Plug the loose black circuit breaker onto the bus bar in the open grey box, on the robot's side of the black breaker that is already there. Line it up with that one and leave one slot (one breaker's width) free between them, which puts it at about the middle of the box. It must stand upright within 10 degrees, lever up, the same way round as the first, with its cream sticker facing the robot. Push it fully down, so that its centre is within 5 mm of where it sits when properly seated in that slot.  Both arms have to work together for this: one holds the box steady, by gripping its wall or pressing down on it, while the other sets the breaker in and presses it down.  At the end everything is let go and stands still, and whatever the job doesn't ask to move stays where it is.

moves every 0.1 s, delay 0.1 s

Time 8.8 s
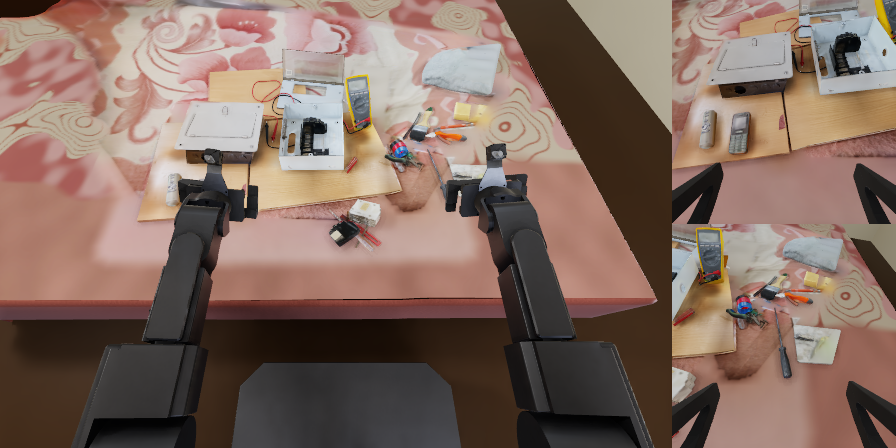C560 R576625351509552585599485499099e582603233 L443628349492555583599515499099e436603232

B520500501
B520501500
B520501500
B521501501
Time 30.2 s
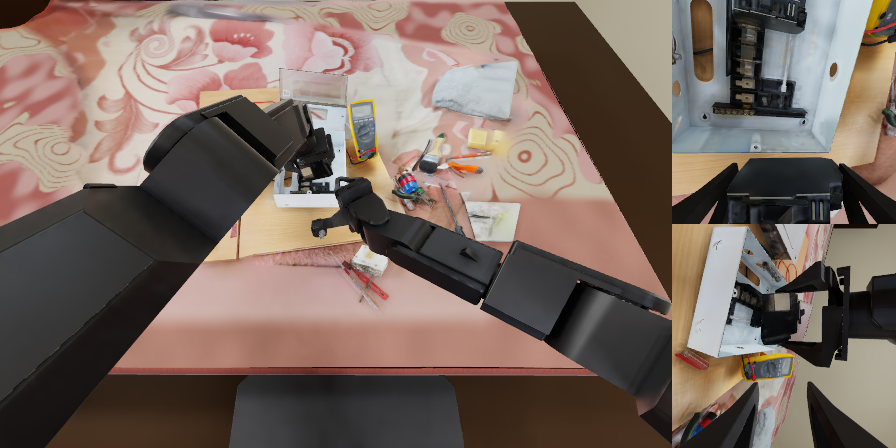C560 R504628351462538584475408531037e588585275 L489643375520597513596478515074e463555306

R503504501496500503500 L500498509501501503490
R502504501 L502498509
R499508499 L501501508
R501502501495499504493 L499496510502501502490
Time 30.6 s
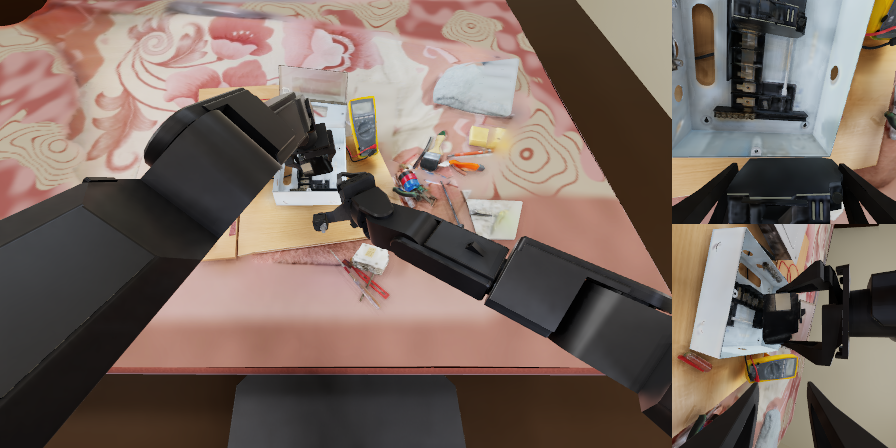C560 R505626352461540583478408534037e589584275 L489641377518597513597480515074e463553307

R501502501495499504493 L499497509502501502490
R502500503 L501498508
R500509498 L501504504
R501502500496500503500 L500498508501502503490e499507502
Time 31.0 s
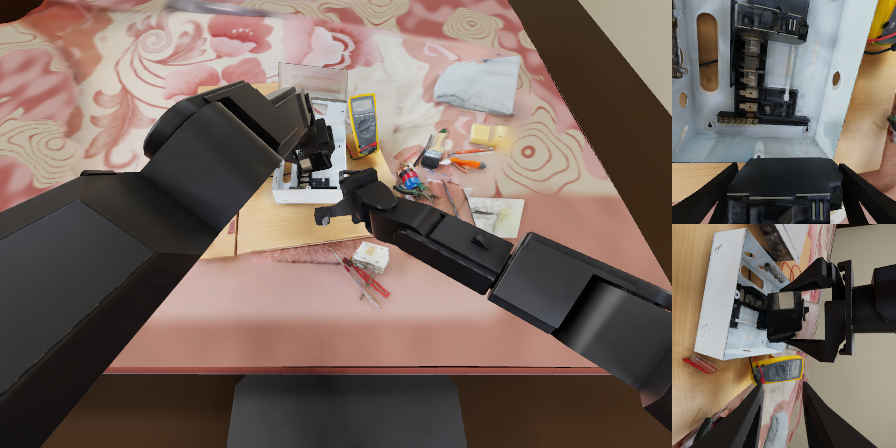C560 R506625353460542582481409537030e590584276 L489639378517598513597481514074e464552307

R501503501496500504500 L499499509502502502490e499508502
R501504503 L502501510503501500490
R501513498 L503502508
R502505501495500503493 L501494513503502502490
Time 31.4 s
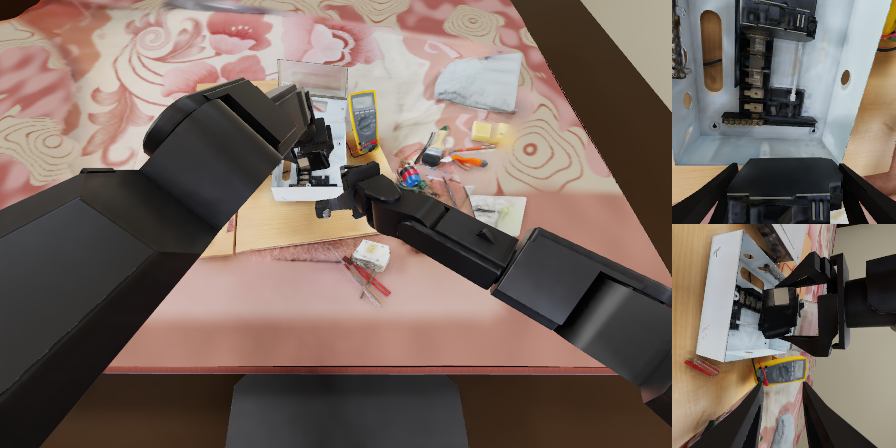C560 R506622354459543580484410540030e591583276 L487638378514598512598484513074e464551308

R502505501495500503493 L501495512503502502490
R501503503 L503498511503501500490
R499511498 L504505505
R501503500496500503500 L503498508502502501490e500508501
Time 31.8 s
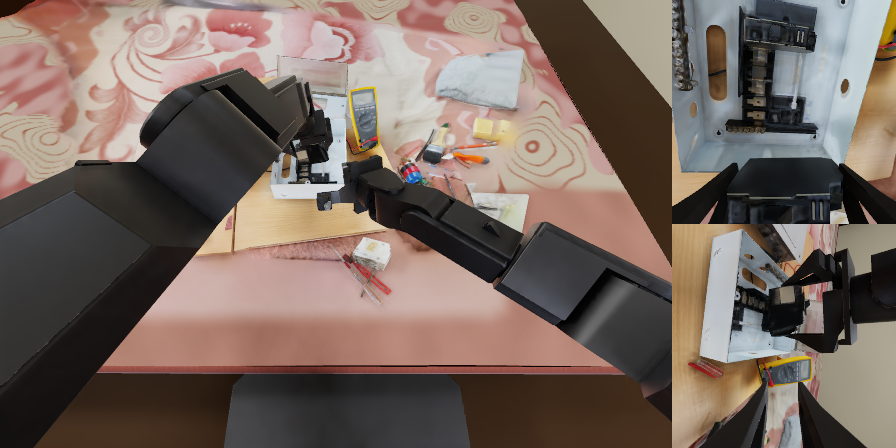C560 R507619355459545579487411544023e591582277 L487634380513598514598485512074e464549308

R501503500496500503500 L503498508
R501502502 L505498510503501500490
R500510499 L505499509
R502503501495500504493 L504492512503502501490
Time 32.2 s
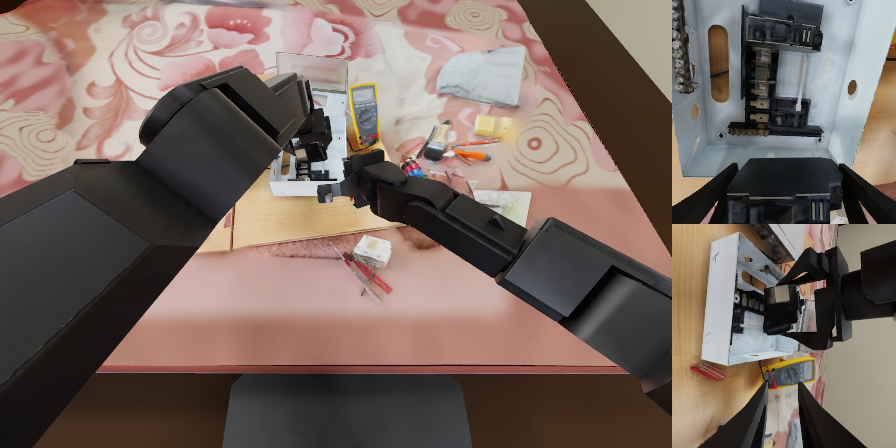C560 R507617356458546578490412547023e592581277 L486633381511598513598487512074e464548309

R502504501495500503493 L504493511503502501490
R501502503 L505495511503502500490
R499509498 L505500506e501506501
R501499502496500504500 L500495508502501502490e500504502
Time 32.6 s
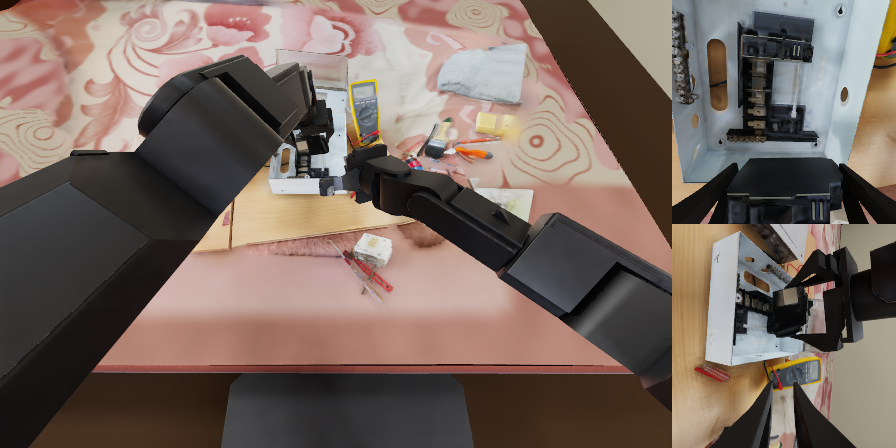C560 R507614356457548577493414550016e592581278 L488629383511598515599487510074e465546309

R501502502496500504500 L499499508
R502503503 L506500506501499497490
R500510498 L505503505
R500514496 L504507503
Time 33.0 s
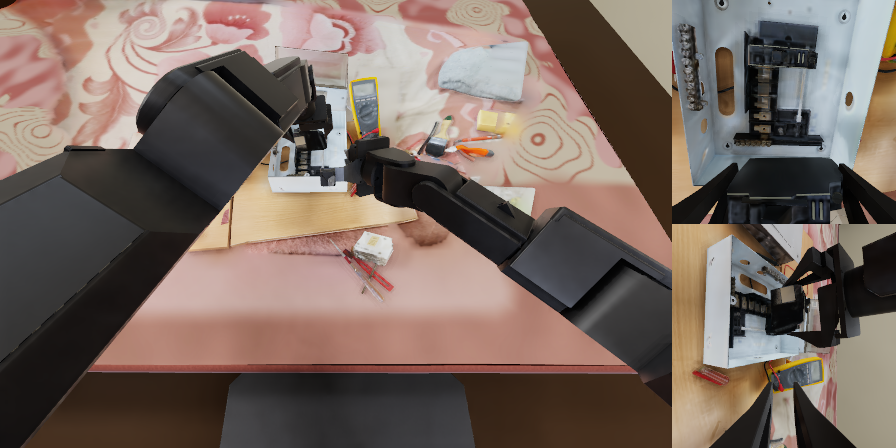C560 R507612358456548576496415552016e593580278 L486627385508598516599491508074e465545310

R501504500495500503494 L503497506501500500490
R501504500495500503494 L503497507
R501502503 L503498507
R499509499 L503504506e499511501
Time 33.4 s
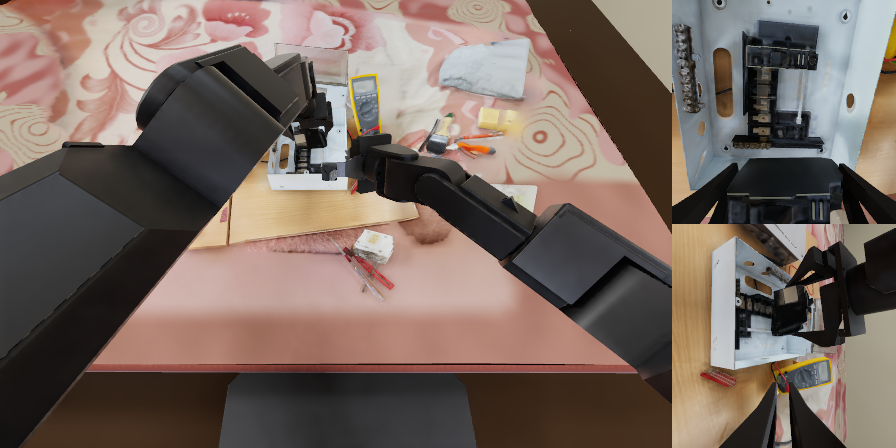C560 R508610359455550574499417556009e593580279 L486625386508598517599491508074e465545310

R501506501495500504500 L501500507501501501490e500508502
R501506501495500504500 L501501506
R502506504 L500503507
R499514498 L501506506
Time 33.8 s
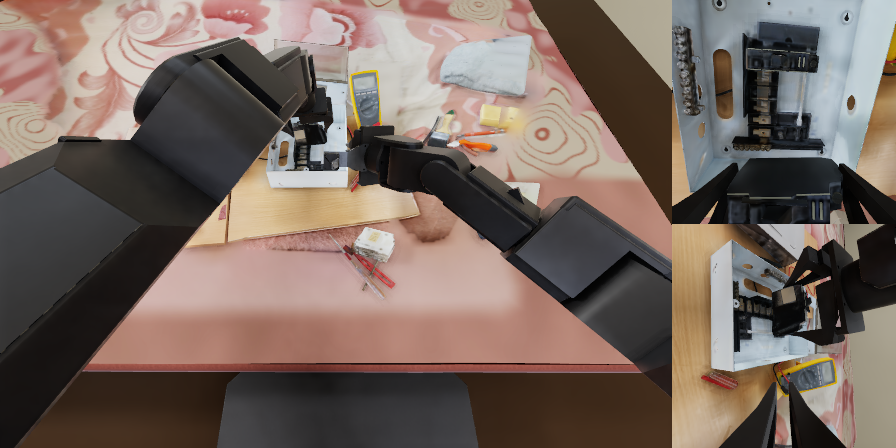C560 R508607360454552572502419559009e593579280 L486623386507599515599491509074e465543311

R500506501496500503500 L500496509502501502490
R500505501496500504500 L500496510502501502490e500507502
R500505502 L502498509503501501490e499509502
R498514498 L503507506e499513500
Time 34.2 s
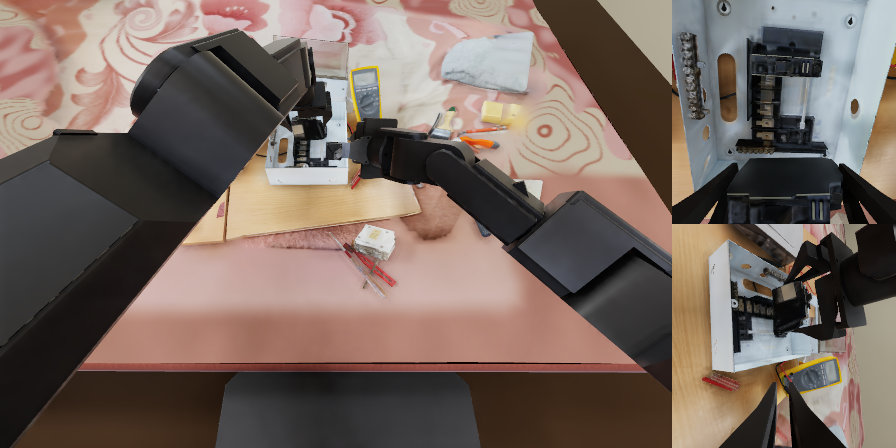C560 R509605361453552571505421561009e593578280 L485621387506599515599493508074e465542311

R498507499495500503500 L502499508502502501490
R499507499495500503500 L502499507
R499505503 L502500509503501501490
R498514499 L503506506
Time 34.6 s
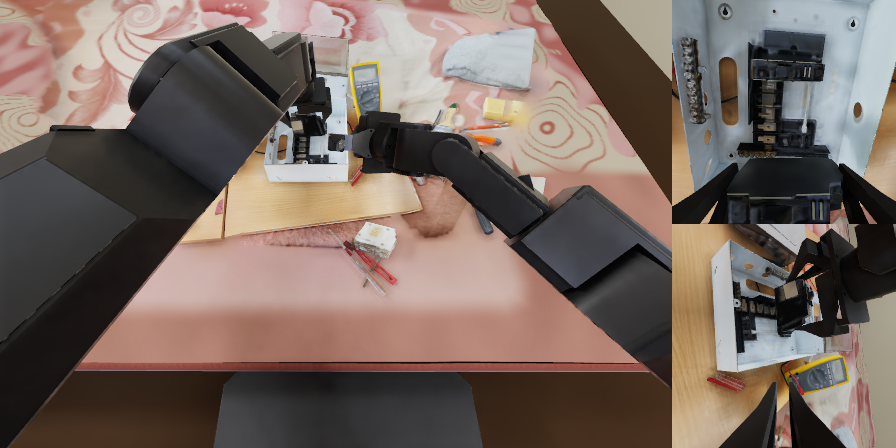C560 R510603361452554569508424564009e594577281 L485618388504599516600494508074e465541311

R497505501496499504491 L502497508502502502490e501507502
R498505501495499504491 L503497508502502501490
R500506504 L504498510503502500490
R499516499 L505504507503501500490
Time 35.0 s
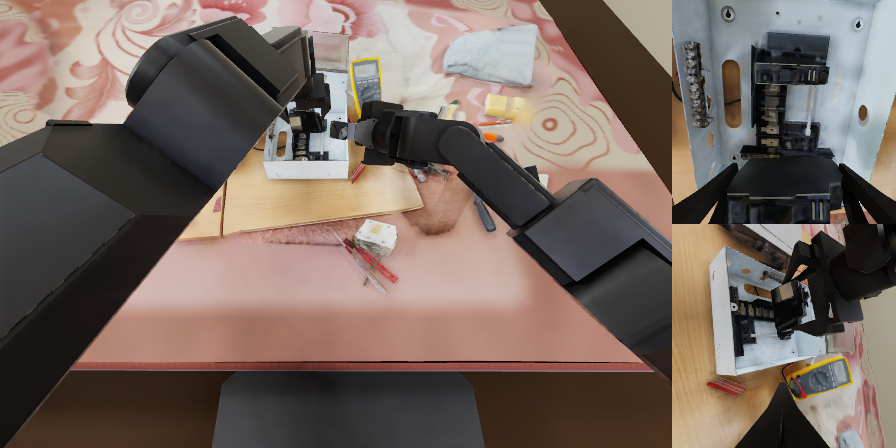C560 R510599363450554568511426566000e594576282 L484616389503599516600496507074e465539312

R498509501495500503500e498513502 L503495510503502501490e501506502
R498509500495500503500 L504496509502502501490
R498507503 L504497510504501501490
R497516499 L505505507503502500490e500513500
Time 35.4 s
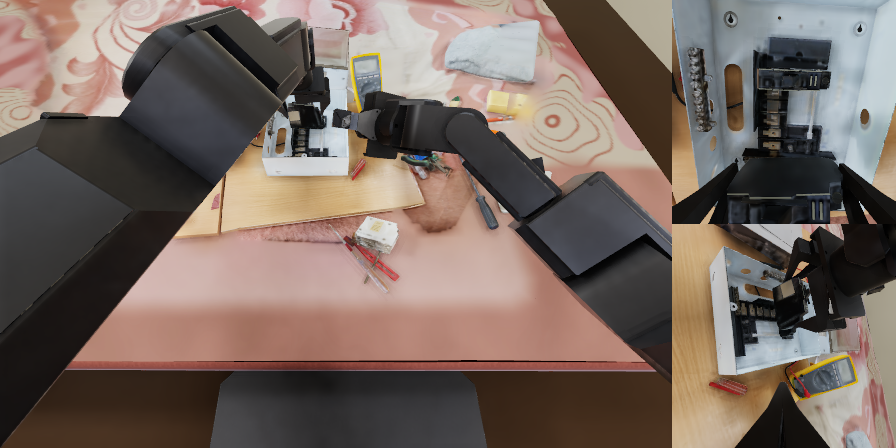C560 R510596364449555566513429569000e594576282 L484612390502599517600497507074e465538312

R496518497 L506507503
R496508500495500504500 L505496507502502500490
R496507500495500504500 L505496507
R498508502 L504497507
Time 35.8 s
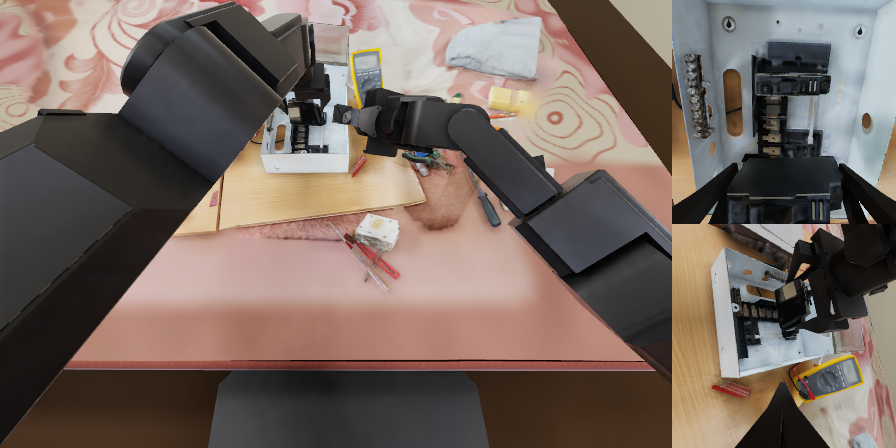C560 R510595364448555565516431571000e593576283 L485611391502598517600497505074e466537312

R497513500 L502502506e500508500
R496504502495500504500 L499496506501500502490e500505501
R496506501494500504500 L499499505
R497507504 L502500507503501500490
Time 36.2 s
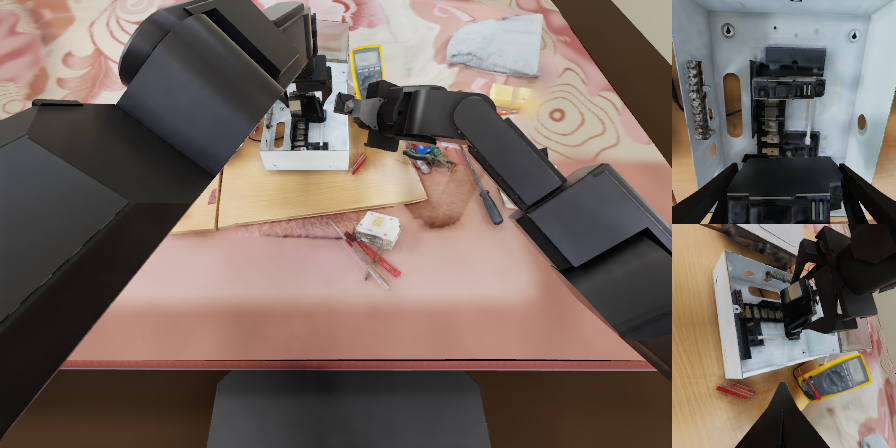C560 R510593364447556563517434573000e593575284 L485608392501599517600499505074e466535313

R497517499 L502504505
R497521496 L502507502
R496508499494499504500 L501495505501501501490e500504501
R495509499494499504500 L501496505
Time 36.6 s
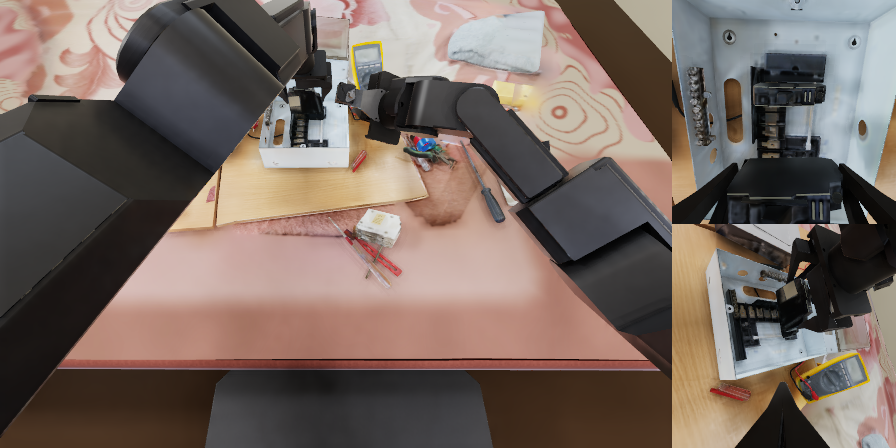C560 R510591365445556562519437575000e592574285 L483606393496598520600503503074e466534313

R498509502 L507498504501499497490
R498512500 L505503504
R498515498e498513500 L504507501
R496504502495500504500e495512504 L502495506501501500490e500504502
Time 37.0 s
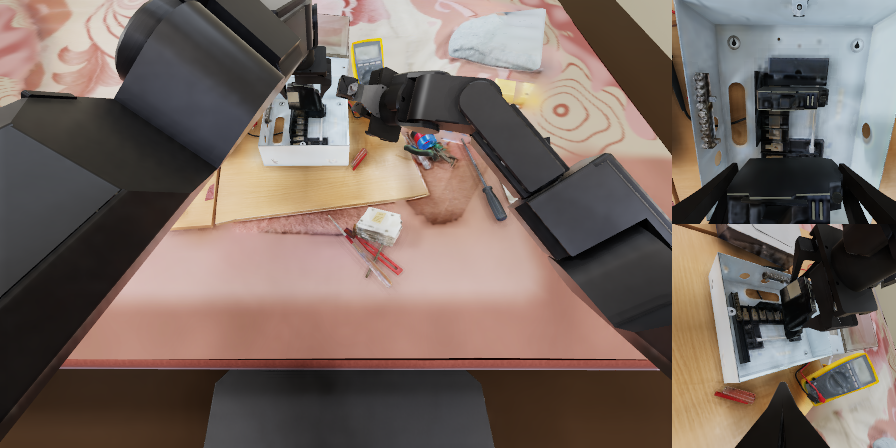C560 R510591366445557562521438575000e592574285 L484605394498598520600501504074e466533313

R495505502495500504500 L502497506
R496508504 L502499507
R498518499 L502508504
R498520498 L502508502
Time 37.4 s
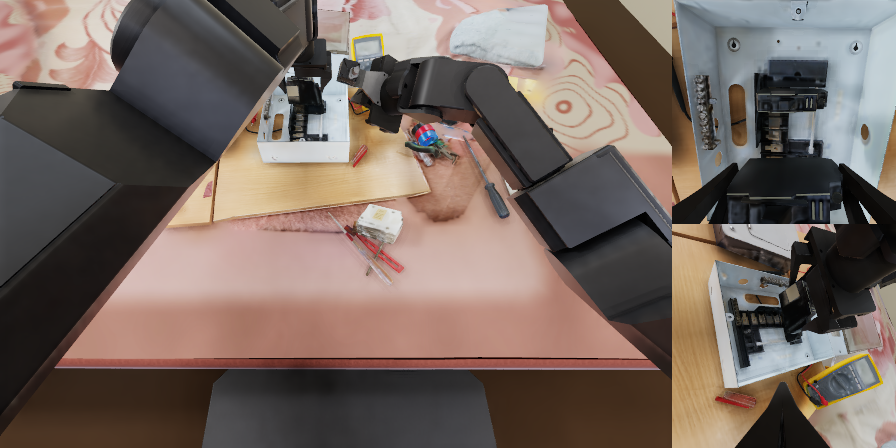C560 R510587367443556560523441577000e591573286 L484602394498598519600501504074e466532313

R497509501495500504500 L501497505
R497510500494500503500 L501497504
R496509502 L500499506
R497517500 L501507504e500510500
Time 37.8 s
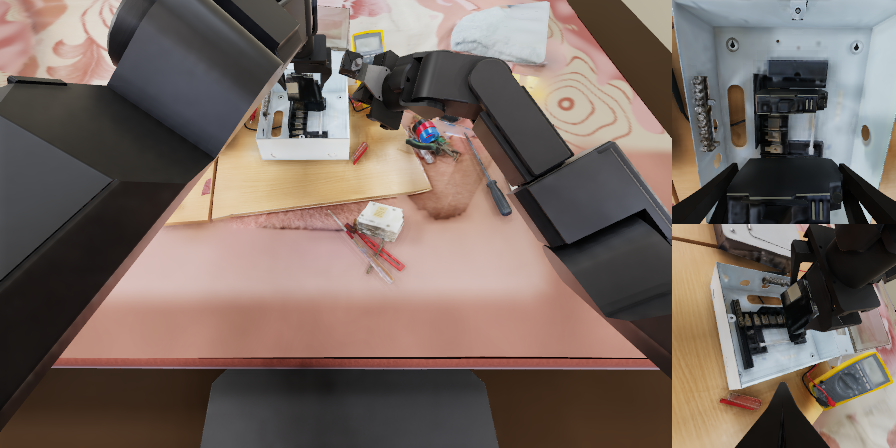C560 R510585368442557559525444579000e590573287 L484599395498598520600501503074e466530313

R497508502494500503500 L500498504501501502490
R496508502495500504500 L500498504
R497507503 L501499505
R497514499 L502505505e499511500
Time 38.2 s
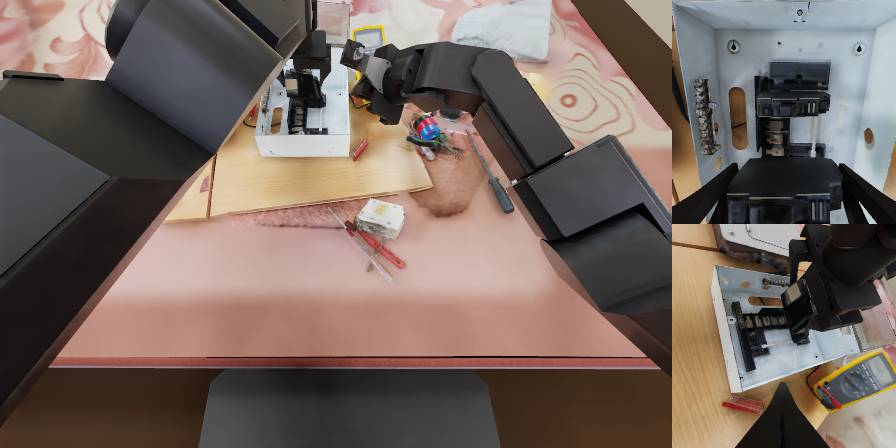C560 R510584369441557557527448581000e590572288 L484597396497598520600502503074e466529314

R496517498 L502508502e499512500
R495507502495500504500 L501499504e500507501
R496509500494500503500 L501500503
R496507502e496512504 L504504502
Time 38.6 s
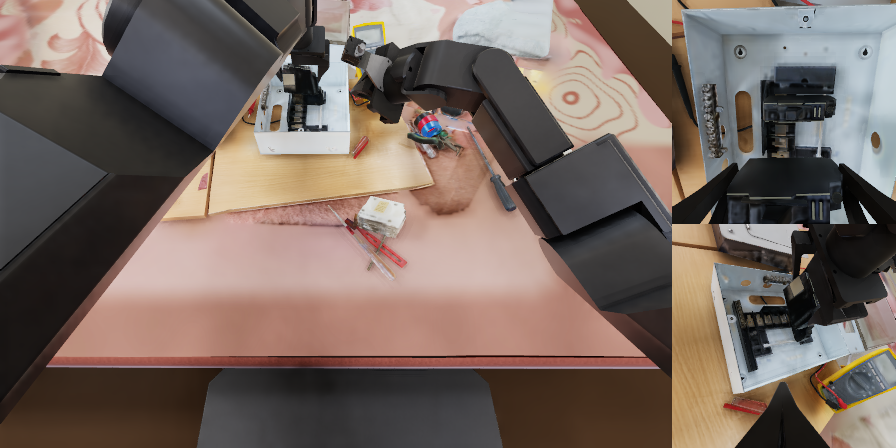C560 R510584370440558555529451582000e589572288 L483596396495598520600505502074e466529314

R497514500e498513501 L503506505e501510500
R495510500495500504500e495512504 L503498506502501500490
R495511500494499504500e494513504 L502497506e501506501
R496513503 L502501506e500510501
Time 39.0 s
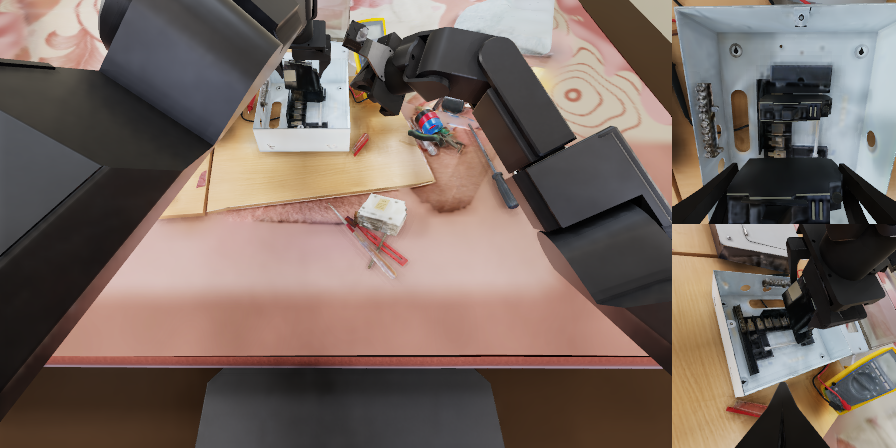C560 R509580371438557554531456584000e588571289 L484592397496598520600504502074e466527314

R497520500 L502511503e500512500
R495528502495500504500e495510498 L502520503504501500490e499516499
R495520501495500503500 L502511502504500500490e496515499
R497518502491501503500 L507511496501499496490
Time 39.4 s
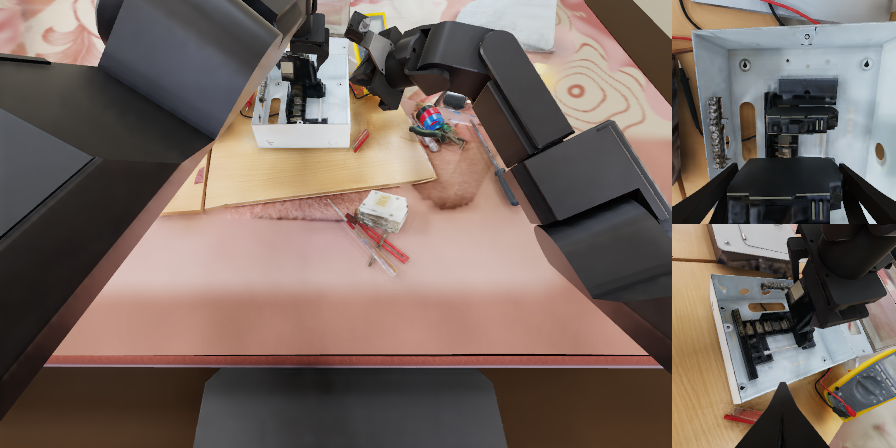C560 R509582373437557553533458585000e587570290 L483593398494597524600506502074e465530313

R494509503489501507500 L504511498505501498490e478539493
R492511507489502509500 L500504506510502498490
R494510509490501508500 L495500507510503504490
R495509507491501507500 L504500504507502500490
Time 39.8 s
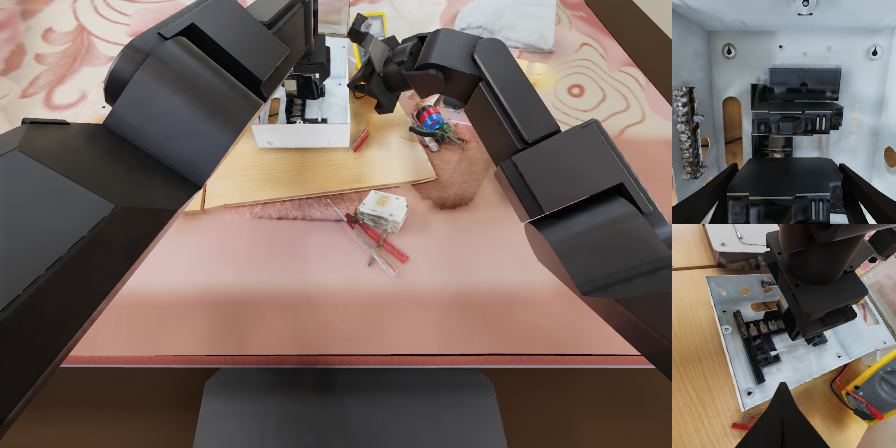C560 R507585375432557547538473588000e584571292 L482600397495596528600504504074e460540311

R496507507492501506500 L506500503506502499490
R495507504493501506500 L503504501505501500490
R495507505493501505500 L499507500504501500490
R494506504493500506500 L497506500504501500490
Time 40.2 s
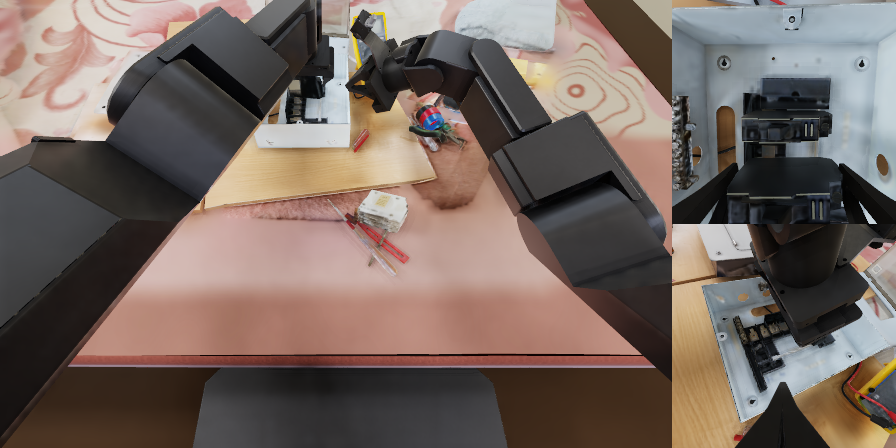C560 R507588378429556543542484589000e582569294 L485601398496594534600504502074e458545310

R495504504494500505500 L497503500504500500490
R496503502496500502500
R497503499
R495501498 L499497502
